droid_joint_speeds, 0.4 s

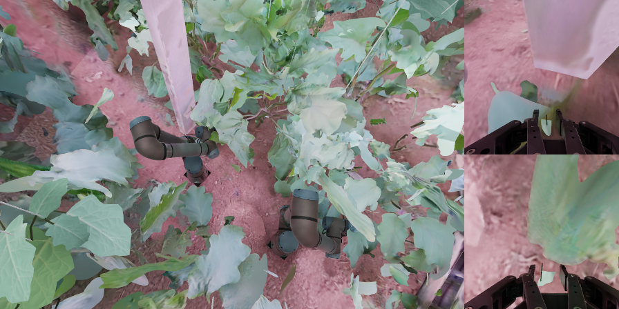R joints 30 -92 144 -143 -91 2, 275 -593 21, -1 -3 -100, 88 47 -2, 43. L joints 61 -116 151 -101 -67 41, 225 516 62, -14 52 -85, 96 27 1, 30. Camera -280 -187 1758, 29 24 -92, 64 -77 0

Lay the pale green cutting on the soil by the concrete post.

[0.00, 0.03, 0.01, -0.05, 0.00, 0.00, 0.52, 0.00, 0.00, 0.00, 0.00, 0.00, 0.00, 0.66]
